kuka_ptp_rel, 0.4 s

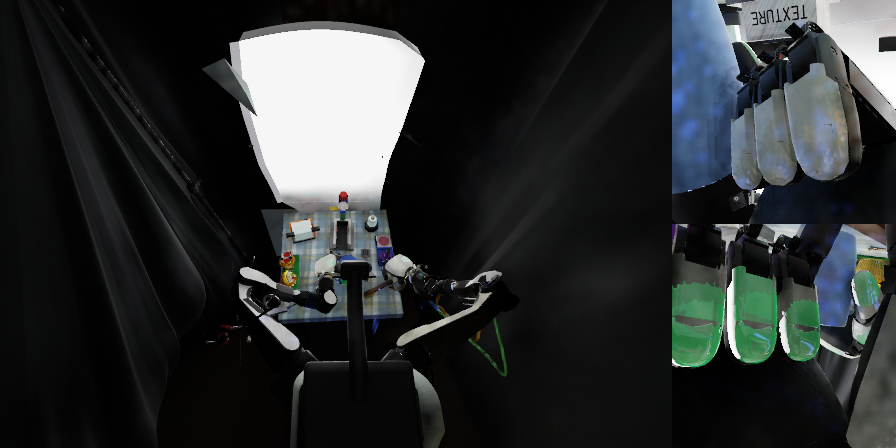R joints -62 -42 46 -4 43 -49, 331 -181 40, -29 63 -72, -90 -44 -3, 24, tips 49 103 68, 59 60 78, 27 85 -5, 45 78 -12, 57 80 -32. L joints 39 -83 40 105 88 -93, 382 -10 64, 36 -87 -34, 92 38 1, 70, tips 33 -122 76, 39 -28 84, 18 -76 6, 34 -76 -8, 49 -75 -21. Camera -171 38 1256, 55 -1 -84, -1 -100 0

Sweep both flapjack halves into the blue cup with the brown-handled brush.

R: PTP_REL {A1 -0.15, A2 -0.15, A3 0.14, A4 0.24, A5 0.15, A6 -0.03}
R: GRIP(32.1)
L: PTP_REL {A1 1.65, A2 -1.07, A3 1.69, A4 1.60, A5 -0.43, A6 -1.00}
L: GRIP(26.4)
